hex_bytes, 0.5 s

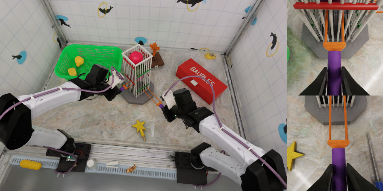R 122 723 366, -39 77 51, 79 0 61, 18. L -113 710 461, 50 76 42, 64 0 -77, 18. Camera 829, 2 85 52, 100 -2 0

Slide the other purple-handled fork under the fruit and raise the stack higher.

8737FA83F8117D7802FFF800800800800800800FFF
